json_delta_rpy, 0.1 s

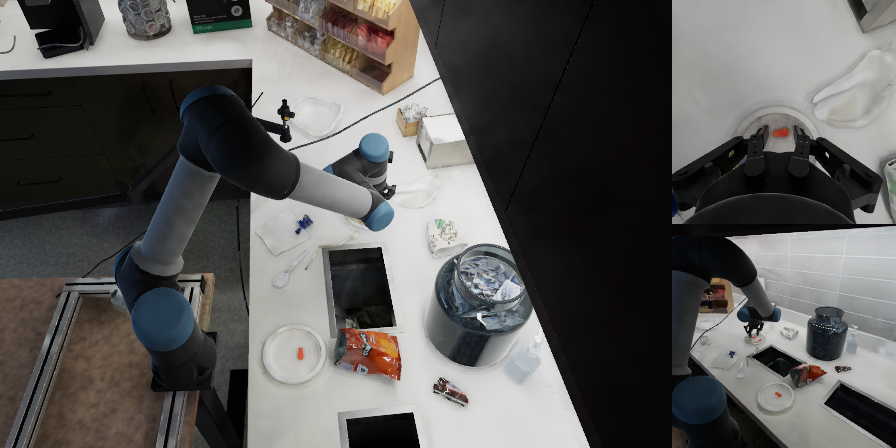R 491 490 30, 7 27 -96, 97 -25 0, 41. Camera 327 -510 1128, 4 64 -77, 100 -4 1

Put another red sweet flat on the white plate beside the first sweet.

{}
